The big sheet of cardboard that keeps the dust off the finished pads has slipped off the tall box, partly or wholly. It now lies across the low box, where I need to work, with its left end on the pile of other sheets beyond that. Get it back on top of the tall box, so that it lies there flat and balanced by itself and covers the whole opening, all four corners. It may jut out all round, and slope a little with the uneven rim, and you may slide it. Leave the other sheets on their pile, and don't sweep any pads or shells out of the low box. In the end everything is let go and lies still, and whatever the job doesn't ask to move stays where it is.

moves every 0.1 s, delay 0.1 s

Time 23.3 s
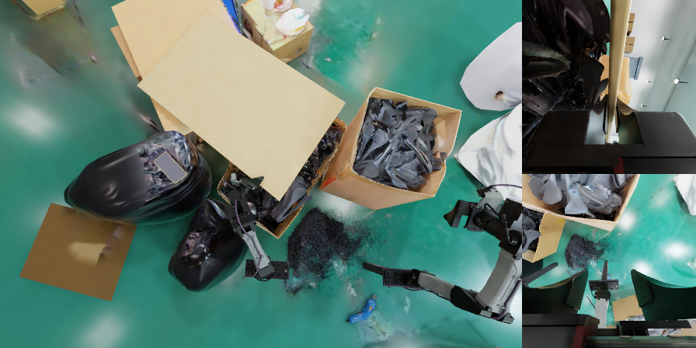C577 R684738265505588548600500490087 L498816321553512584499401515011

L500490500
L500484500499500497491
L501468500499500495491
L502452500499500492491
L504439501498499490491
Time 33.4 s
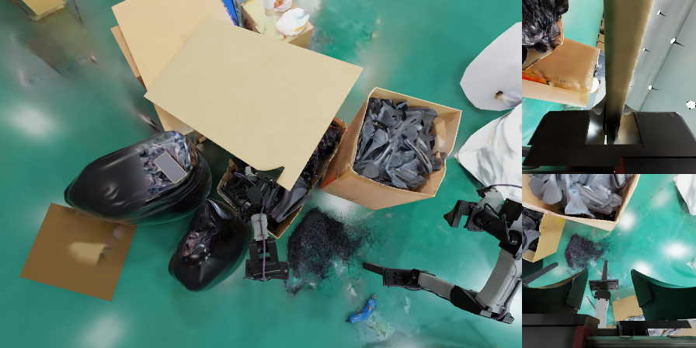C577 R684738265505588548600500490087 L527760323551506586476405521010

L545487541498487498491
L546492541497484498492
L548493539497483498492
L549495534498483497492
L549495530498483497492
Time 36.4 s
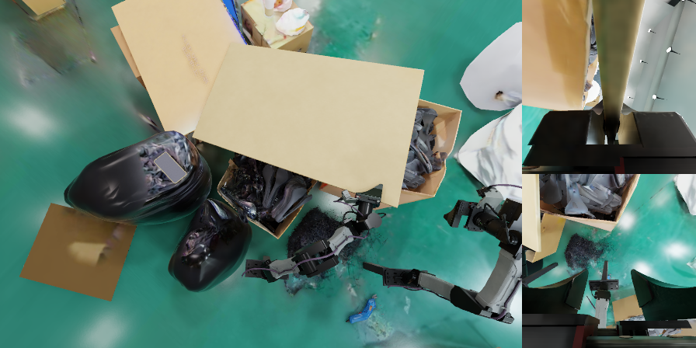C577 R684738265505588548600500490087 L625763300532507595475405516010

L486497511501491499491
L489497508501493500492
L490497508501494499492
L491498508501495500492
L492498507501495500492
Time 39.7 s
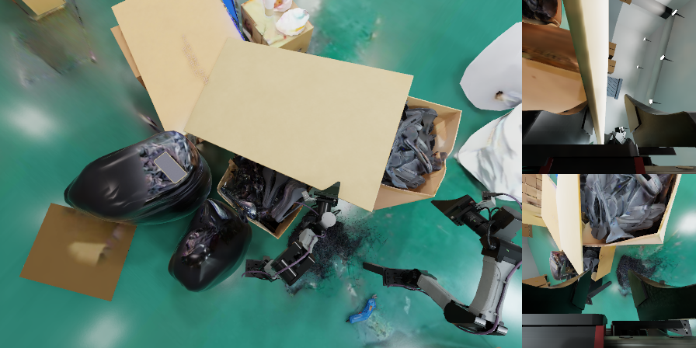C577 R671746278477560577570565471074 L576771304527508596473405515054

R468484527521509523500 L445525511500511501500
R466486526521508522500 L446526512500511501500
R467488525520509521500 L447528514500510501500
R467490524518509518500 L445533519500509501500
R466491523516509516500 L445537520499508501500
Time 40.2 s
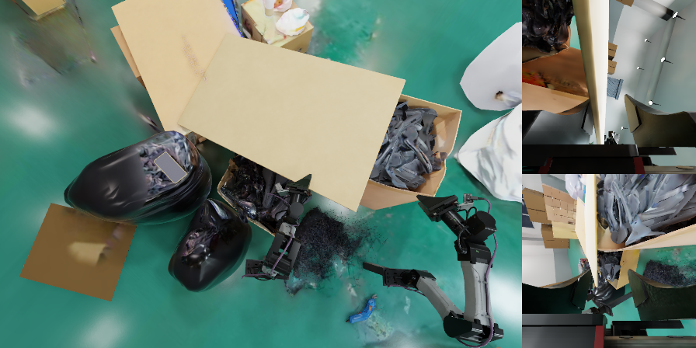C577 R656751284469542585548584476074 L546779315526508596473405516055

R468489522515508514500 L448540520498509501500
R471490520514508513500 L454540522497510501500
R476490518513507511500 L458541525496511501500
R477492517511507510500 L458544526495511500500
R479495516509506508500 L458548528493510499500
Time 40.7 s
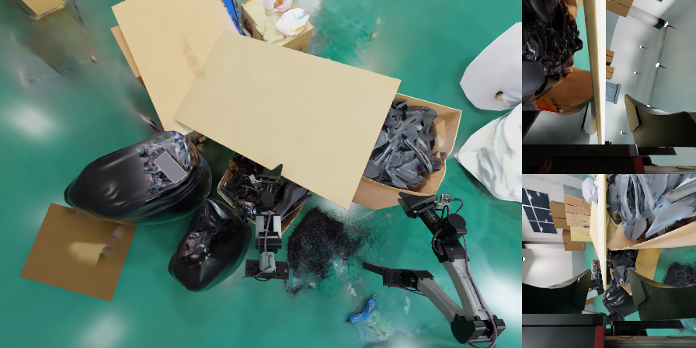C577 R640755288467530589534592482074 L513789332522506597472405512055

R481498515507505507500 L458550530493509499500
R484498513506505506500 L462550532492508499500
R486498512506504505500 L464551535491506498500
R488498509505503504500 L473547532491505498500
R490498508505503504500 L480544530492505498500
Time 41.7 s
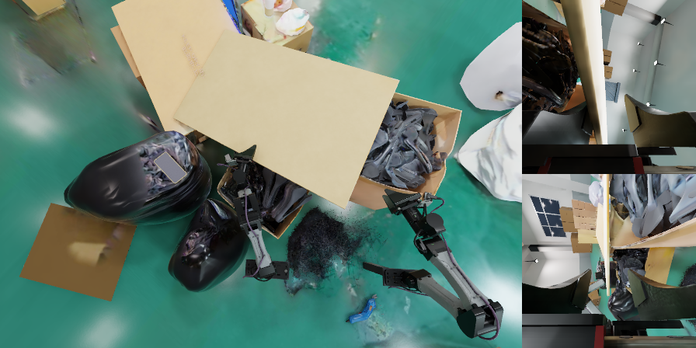C577 R630759291468526591529594483074 L490797356524502597474404508055

R499496503503501502500 L505532495491503497500
R499497503503501502500 L505532495491503497500
R499497503503501502500 L506532495491503497500
R499497502 L505531495491503497500
R500497501 L505527495492503497500
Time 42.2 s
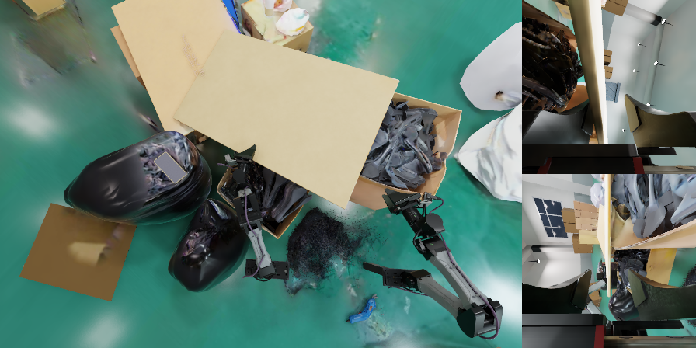C577 R630759292468524592528595484074 L490800356524504597474404510055

R500497501 L505518495494503498500
L504508497497502499500
L502503498
L501501498
L501501498
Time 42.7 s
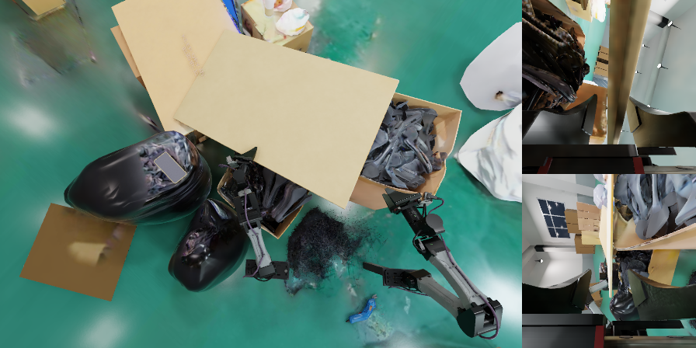C577 R630758292468523592527595486074 L491804355526508596473405515055

hold
hold
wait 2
R489503500499501500500 L495501501500501500500
R478505500500502500500 L490501504500502500500
R461508500500504501500 L483501508501504501500
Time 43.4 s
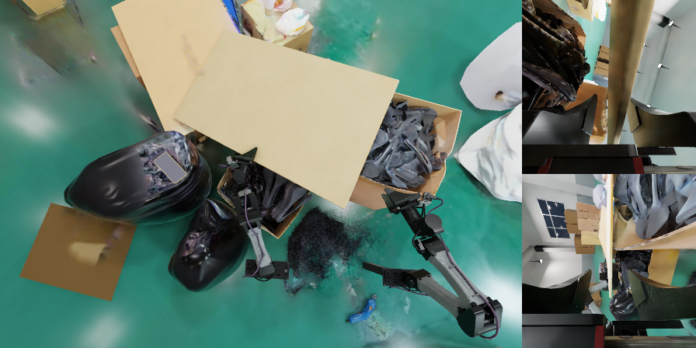C577 R624760291467524591528595485074 L489805354527508596472405516055

R454508502502508502500 L477501512502506502500
R452508504503511503500 L475499513502508502500
R454505507505514503500 L477500512502509503500
R457501510506515504500 L479501512501510503500
R456494512508516506500 L481503511501510504500
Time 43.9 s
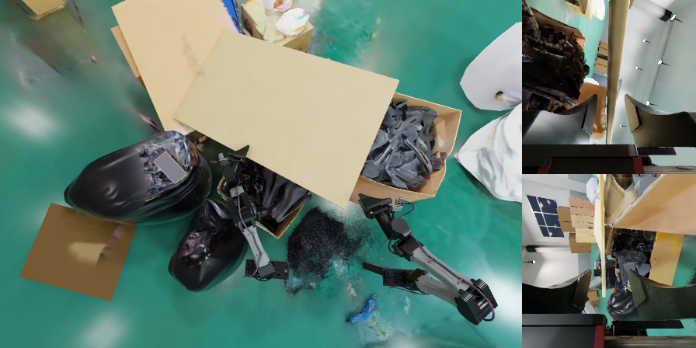C577 R600772288472528592530593481074 L477805359534506594474405515055

R459489513508514507500 L483505510500508503500
R462490512507511507500 L484505509500505502500
R474490511506509506500 L488505507500504502500
R481491510505507505500 L492504506500503502500
R490489508504505504500 L496502504
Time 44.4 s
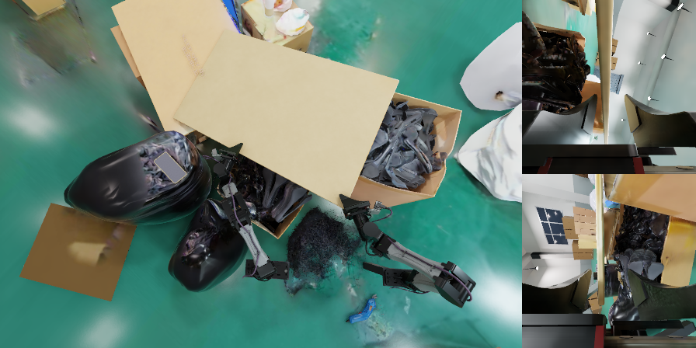C577 R587775288478523595526595483074 L471806361538506592475405517055

R495487507503504503500 L498500504
R498486506503503503500 L499499503
R497487505503502503500 L499499504
R497488505502501502500 L499499504
R496489504 L499499504
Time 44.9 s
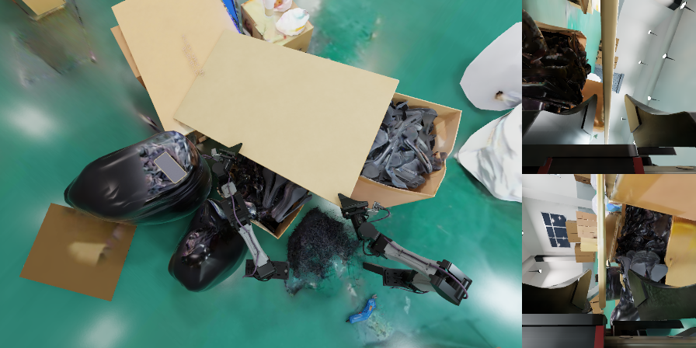C577 R586774289480521596524596484074 L471806361539507592475405518055

R497492504 L499499503
R499497502
hold
R500503500
R500503500
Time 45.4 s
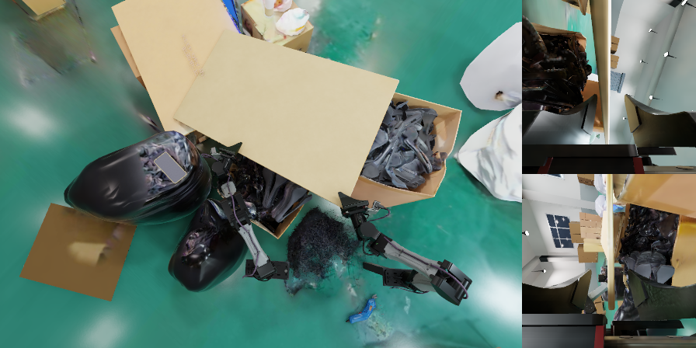C577 R585771290480519596522596485074 L471806362539507592477404517055

R500503500
R500503500
R500503500
R500502500
hold
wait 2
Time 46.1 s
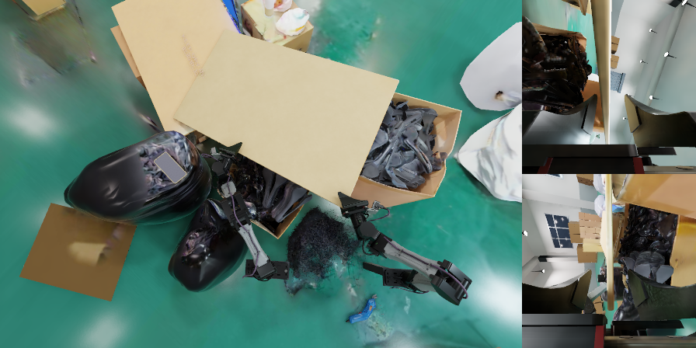C577 R585771290481520596523596485074 L471806362539507592477404517055

hold
hold
hold
R500500500500500500460 L500499500500500500460
R500500500500500500460 L500499500500500500460
R500500500500500500460 L500499500500500500462
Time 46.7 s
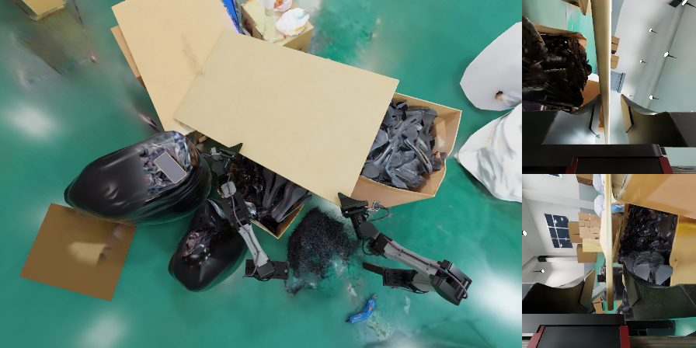C577 R585771290481520596523596485035 L471807362540507592477404517017

R500500500500500500464 L500497500501500500484
R500500500500500500472 L500494500501499500491
R500501499500500500491 L499494500501499500491
R500501500500500500491 L499494500501499500491
R500501500500500500491 L500494500
L499494500
L500495500
L500495500
L500495500
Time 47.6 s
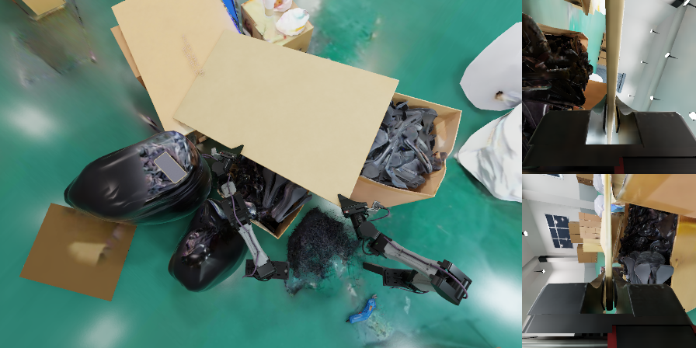C577 R585771290481520596522596485010 L471808362539508592478404517010

L500495500
L500495500
L500495501
L500495501
L500495501
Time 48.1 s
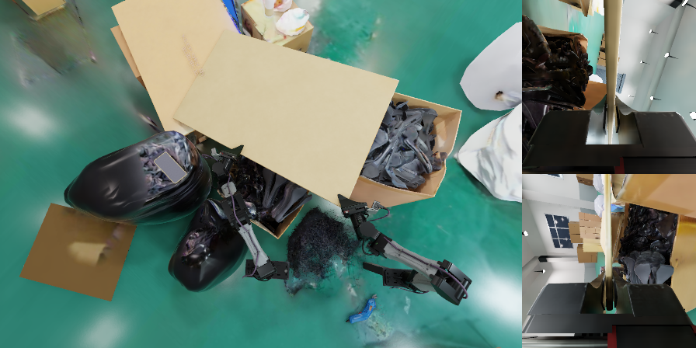C577 R585771290480520596522596485010 L471808362539507592478404517010

L500496501
L500496501
L500496501
L500496501
L500496501
L500496501
L500496500
L500497500
L500497500
L500497500
L500497500
L501498500
L500498500
R501502499
R501502499 L501498500
R501502499 L501498500
hold
R501502499
R501502499
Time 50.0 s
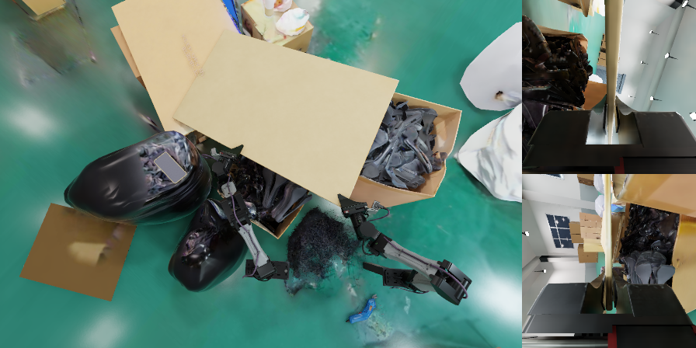C577 R585771290480519596522596485010 L471807362538508592478404517010

R501502499
R507500498 L505496499
R513498497500501500491 L510493497
R524493495 L520485493501500501491
R535488492500502501491 L529477491
R548481491499504501491 L540467491503500504491
R556478490499505502491 L549461492504500505490
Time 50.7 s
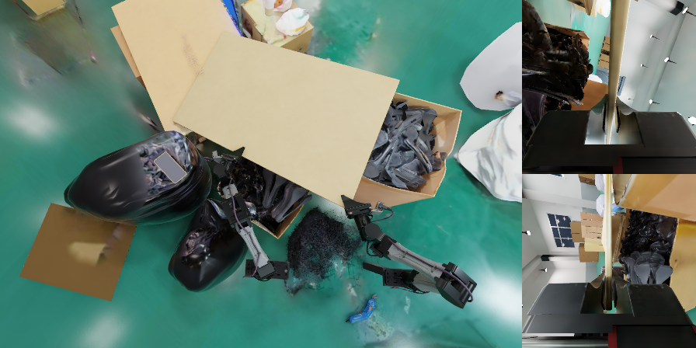C577 R592768289480518596521597486010 L476805357537512592476405522011

R560478490498507502491 L553458492505500506490
R561481489498507502491 L553458492506500507490
R560487488499506502491 L552464491506499507490
R559491487499505502491 L552469490507499507490
R560495487500505501491 L552473489508498507490
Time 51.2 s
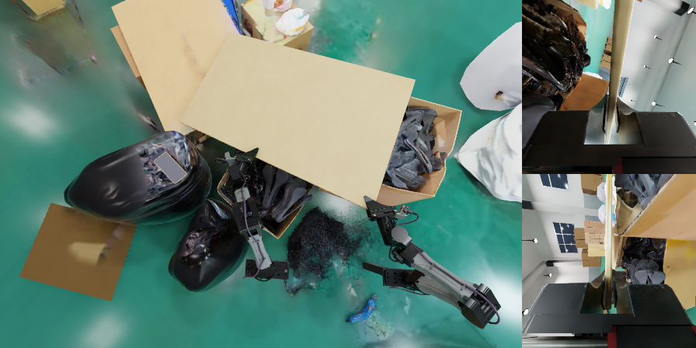C577 R614759286486517597517597486010 L495792352536515592479405524011

R559498486500505501491 L552477488508498506490
R559499485500504501491 L552479487508498506490
R558500484500504501491 L552480486508498506490
R558499484500504501491 L552480485508498506490
R556499483500504501491 L551481485507498506490
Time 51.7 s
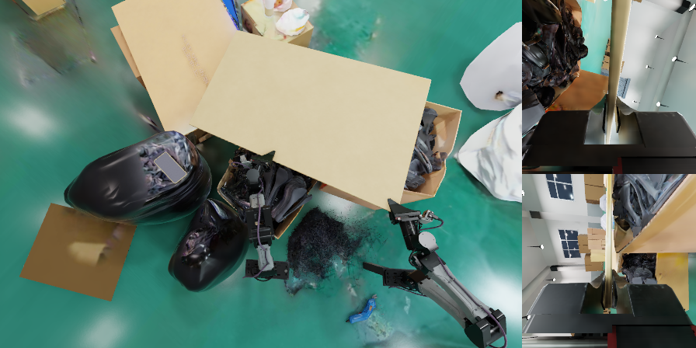C577 R638757282491515599514598487010 L515785345532515593483404521011

R555500483500503502491 L550482484507498505490
R554500482500503502491 L550483484507498505490
R553500482500503502491 L549484483507498505490
R552499481500502502491 L549485483506497505490
R551499481501502502491 L548485482506497505490
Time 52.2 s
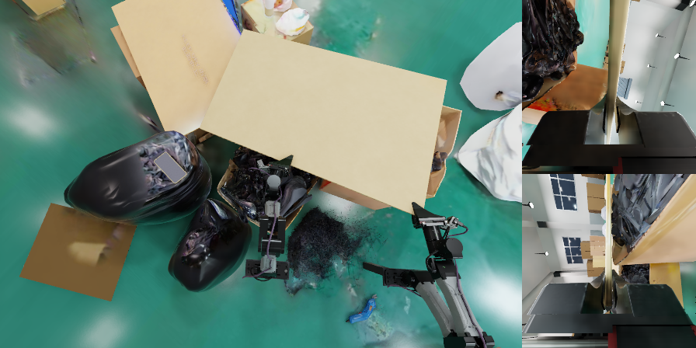C577 R661756278498513599512598487010 L536779337531514594486403519011

R549500480501501502491 L547486482506496505490
R548501479501501503491 L547487482505496506491
R549501479501500503491 L548488482505495506491
R552500478502500503491 L550489480505494506491
R554499479502500502491 L552490478505493506491
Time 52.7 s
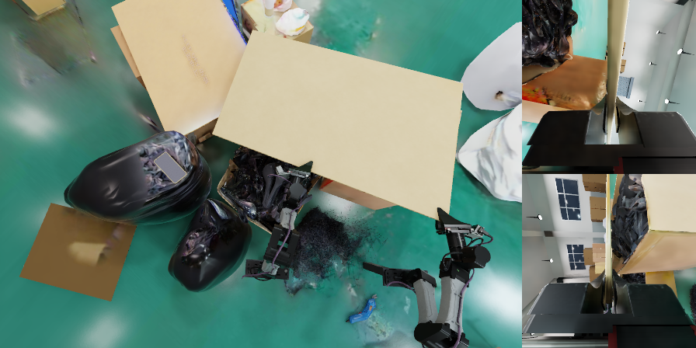C577 R689757271506512599507599488010 L561773326529513595490402517011

R555498479502500502491 L553491476504493506491
R555494479503499501491 L554491476504493506491
R556492478503499500490 L555491477504493505491
R557491477503500500490 L558490478504493505491
R558490476503501499490 L560492478504493505491
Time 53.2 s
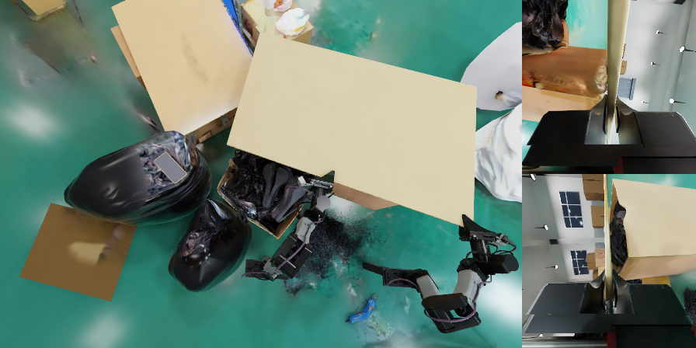C577 R713759265509513599502599487010 L581770314526513596494401515011

R559489476503502498490 L561494478503493504491
R560488476503502498490 L562497478503493503491
R560488476503502497491 L562500477503492503491
R560488475502502497491 L562503476503492502491
R561489474502503498491 L562504475503492502491
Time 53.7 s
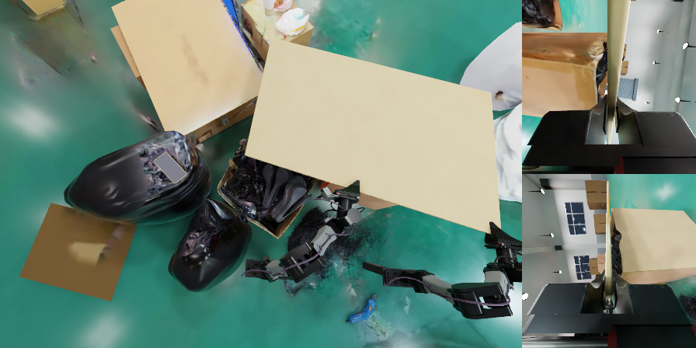C577 R740759257515511598500599489010 L606765302523512597497401513010

R561492473502504498491 L562506473503492502491
R560496472502505499491 L561506472503492503491
R551503475503505499491 L552511476504492502491
R542507479504505499491 L543516480505493502491
R527507486506504498491 L529519488506493501491
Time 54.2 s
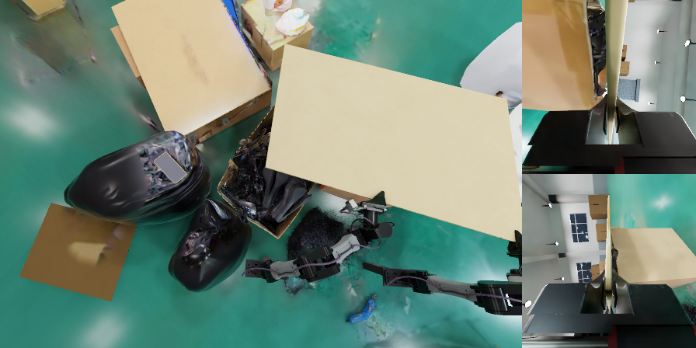C577 R763764249523509597497600491010 L628765291519511598501401511010

R519506489506504497491 L522520493507494500491
R514504490506504497491 L517519496508495500491
R510504489505505497491 L515518497508496500491
R508504489505505498491 L513515498507496500491
R507504490504505499491 L512513498507497500491
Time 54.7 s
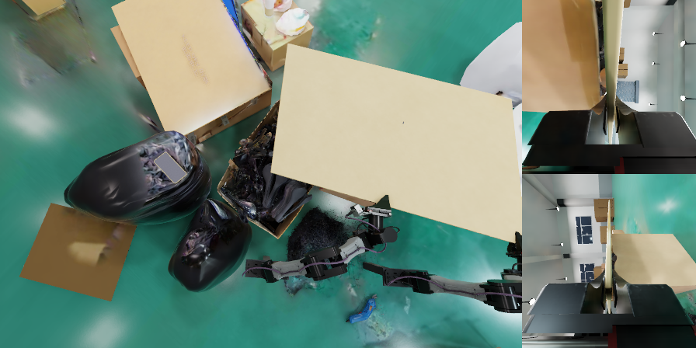C577 R768770248525504597498600497010 L632769289516507598501400507010

R506503491503505499491 L512511499506497500491
R506502492503505500491 L511510499505498501491
R506500492502505500491 L511509499505498501491
R506499493502505500491 L511509498504498501491
R506498493501504500491 L510509499504498500491
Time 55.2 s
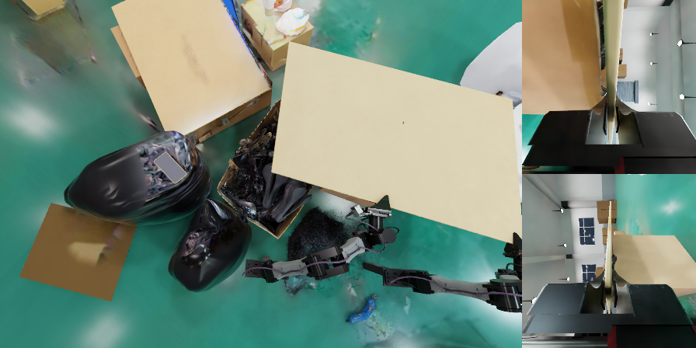C577 R768772247526502596498600499010 L633770289515505599502400505010

R506498493501504500491 L510509499504498500491
R506498493501504500490 L511509499504498500492
R505498493501504500490 L509510498503499500492
R503498495 L507507498
R501499497 L503505498
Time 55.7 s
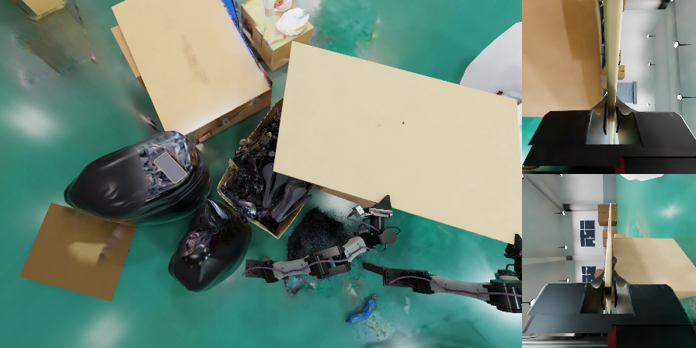C577 R769772246530501595499600499010 L635772289513502599500400502010

L502503499
L502502499
L502502499
L501502499
L501502499
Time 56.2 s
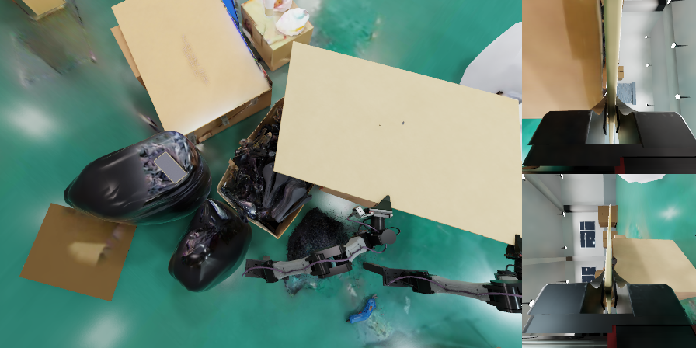C577 R769772245530501595499600500010 L635772289512501599500400501010

L501502499
L501502499
L501502499
L501502499
L501502499
L501502499
R500500500500500501540 L501502499500501502540
R500500500500500501540 L501502499500501502540
R499501501499499499540 L500503500500501501540
R498501502498499495522 L497508503499500502523
R498501502498499494517 L495510505498499502518
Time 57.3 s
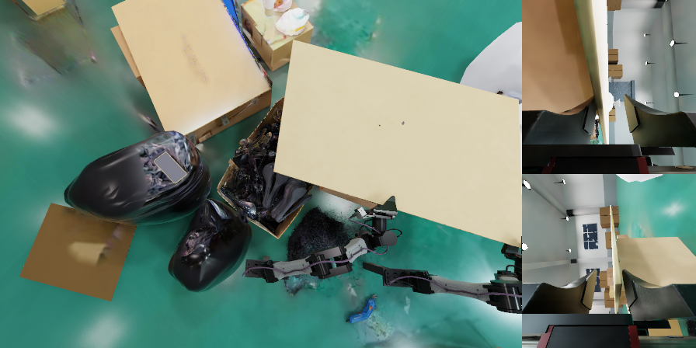C577 R770771245531501595493600502062 L637769287515500599500400500063

R498501502498499494507 L494510505498498502507
R498500502498499495500 L495510505498499502500
R498500502499499496500 L496510503498499502500
R498500502499499497500 L496510502498499503500
R499499502 L496509502499499503500
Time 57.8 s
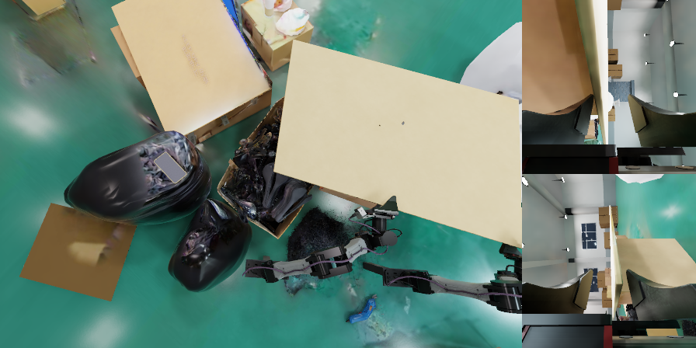C577 R770772245531501595497600500069 L636771287515501599500400501070

L497507502
L497503503
L498501502
L498501502
hold
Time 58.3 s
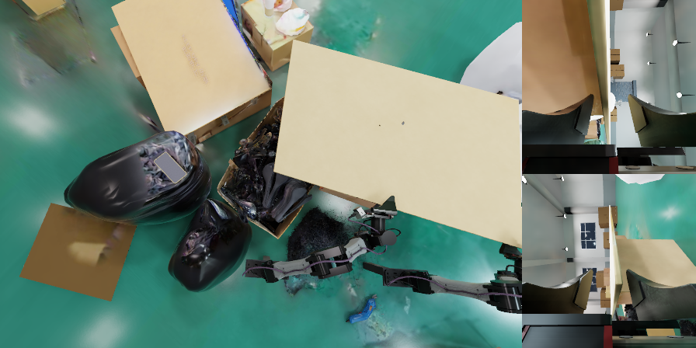C577 R770772245531501595498600500069 L636772287514501599501400501070

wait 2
R506498487500502500500 L495500488
R511499474500505500500 L490500475
R520499455500509500500 L484496455
R527498440500512500500 L481480438501500494500
R526498443500511500500 L484465436503500490500
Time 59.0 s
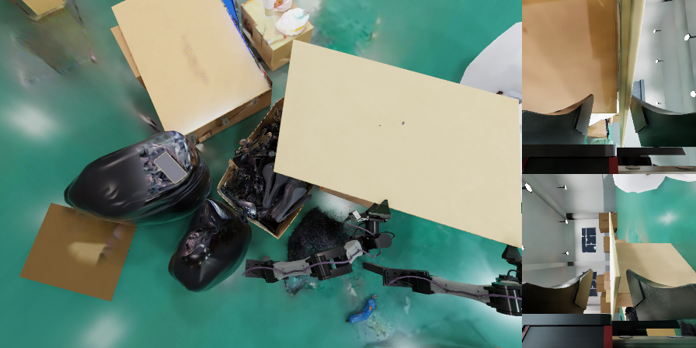C577 R776770231543501590499600500069 L631780275516505599511401503070

R522502452500508500500 L485467444502499490500
R511506474501502502500 L488471470502496490500
R505508489 L489476488501495491500
R501506498501497502500 L493477497501496491500
R500504499500497502500 L494478498501497491500
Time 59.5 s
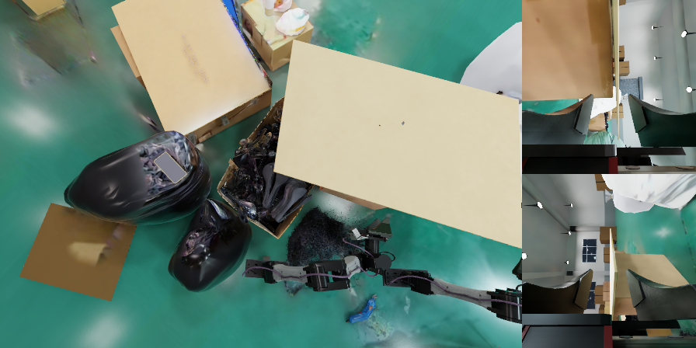C577 R781771222549500587499600500069 L629777264516503599509400502070

R500502499 L496478498501498491500
R500502499 L496478498501498492500
R501502499 L497480498501499493500
R500504499 L498486499501499495500
R500504499 L500495499
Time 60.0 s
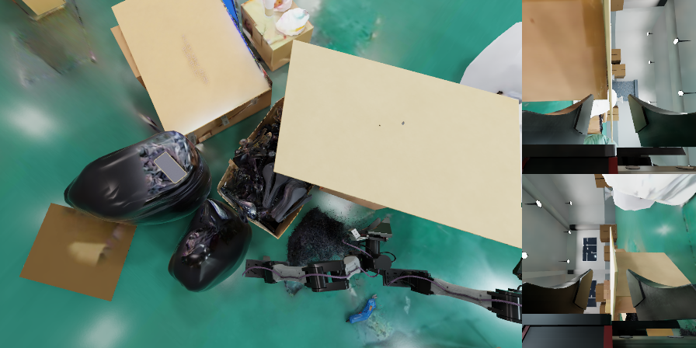C577 R781771222546501589498600500069 L628771265514501599501400501070

R500502499 L501502498
L502504498
L502505498
L502505498
L502505498
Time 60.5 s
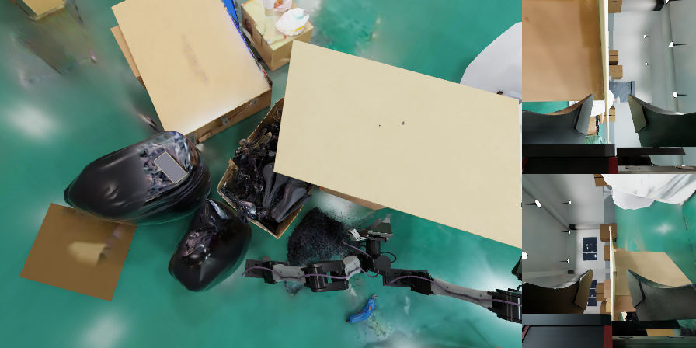C577 R781771222546501589497600500069 L627770265513500599500400500070

L502505498
L502504499
L501504499
L501504500
L501504500
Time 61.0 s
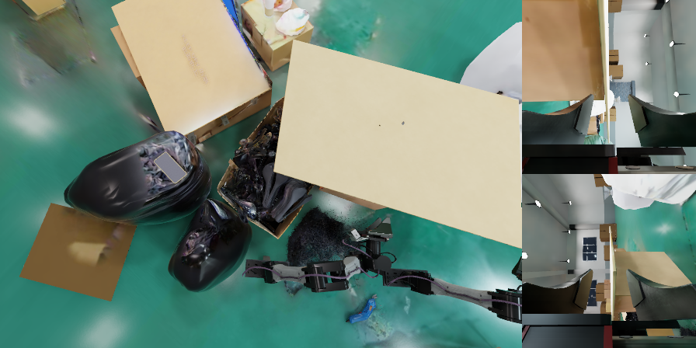C577 R781772222546501589497600500069 L627770264513500599500400500070

L501504500
L501504500
L501504500
L501504500
L501503500
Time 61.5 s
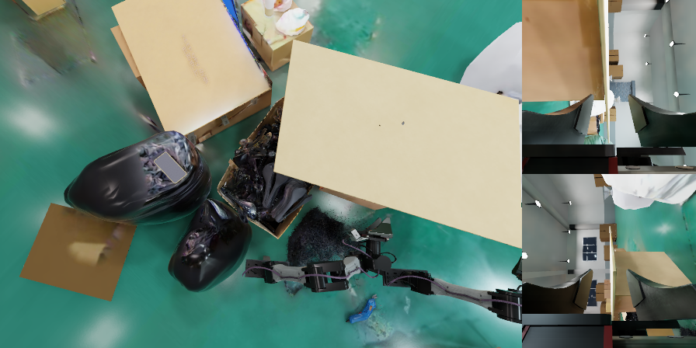C577 R781772222546501589497600500069 L627770264513500599500400500070

L500503500
L500503500
L500503500
L500503500
L500503500
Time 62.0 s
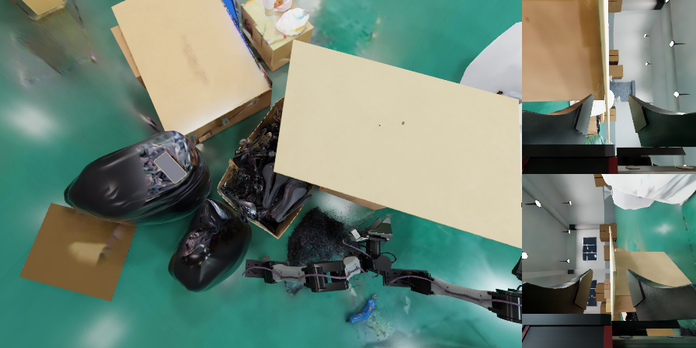C577 R781772222546501589497600500069 L627771264513500599500400500070

done
